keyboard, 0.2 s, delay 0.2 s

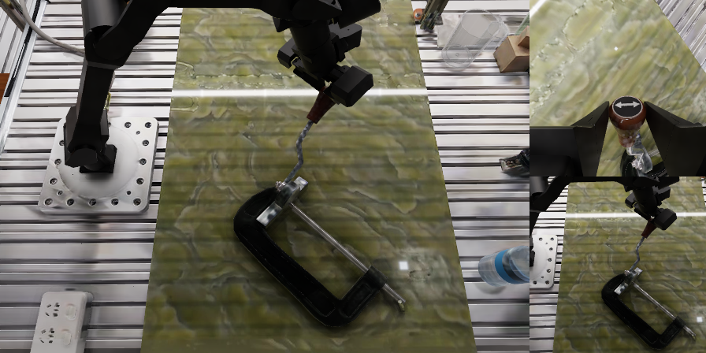R 121 574 401, 34 93 -8, 60 -29 -75, 39. Camera 709, -1 93 37, 100 1 0

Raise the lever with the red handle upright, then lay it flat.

> d3 f11 w3 k1 q1 j1 x3
